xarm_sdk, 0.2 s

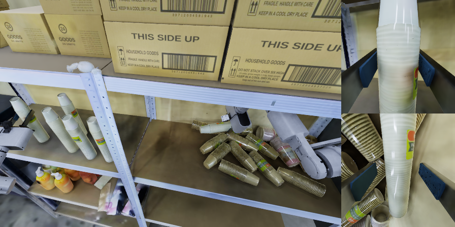R 686 -289 102, 43 -1 -90, 90 14 42, 68. L 653 703 201, 96 -1 28, 0 -100 -3, 49. Base. Head 0 39. Camera 59 -2 685, 78 1 -63, 2 -100 0
right.set_servo_cartesian([686.3, -289.0, 102.2, 154.9, 4.1, 97.0])
right.set_gripper_position(611)
left.set_servo_cartesian([652.8, 703.5, 201.2, -5.9, -73.9, -174.4])
left.set_gripper_position(443)
base.move(0.0, 0.0, 0.0)
head.move(0.0, 38.9)

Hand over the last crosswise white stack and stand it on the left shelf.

right.set_servo_cartesian([691.7, -285.6, 87.8, 156.6, 4.4, 96.6])
right.set_gripper_position(565)
left.set_servo_cartesian([652.7, 703.4, 197.5, -6.0, -73.7, -174.3])
left.set_gripper_position(380)
